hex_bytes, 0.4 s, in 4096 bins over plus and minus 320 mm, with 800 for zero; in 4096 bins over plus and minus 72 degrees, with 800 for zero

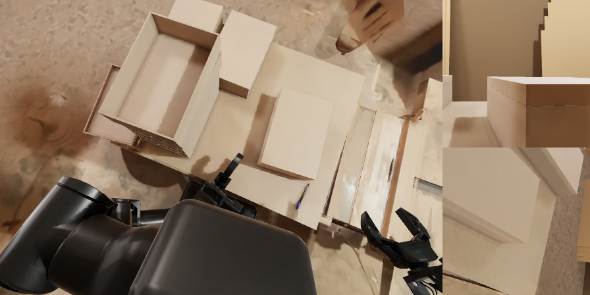R 474 643 -56, -9 56 83, 100 4 9, 103. L 87 842 138, 60 0 80, 0 100 -1, 103. Camera 951, 0 98 19, 100 0 0

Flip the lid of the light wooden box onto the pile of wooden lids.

7897B9A5F9E579678A000800800800800800800000
